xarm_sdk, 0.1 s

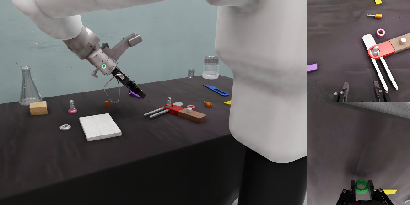R 357 -390 37, 32 6 -95, -19 98 0, 27. L 523 72 70, 0 -70 -71, -100 0 0, 53. Camera -321 454 366, 83 -44 -34, -46 -89 0
right.set_servo_cartesian([357.0, -389.7, 37.3, 179.9, 18.8, -169.2])
right.set_gripper_position(321)
left.set_servo_cartesian([523.1, 71.5, 70.2, -180.0, -44.8, -90.1])
left.set_gripper_position(629)

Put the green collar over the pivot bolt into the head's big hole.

right.set_servo_cartesian([362.5, -388.8, 48.3, 180.0, 20.1, -169.2])
right.set_gripper_position(0)
left.set_servo_cartesian([523.1, 71.5, 70.4, -180.0, -44.8, -90.2])
left.set_gripper_position(649)
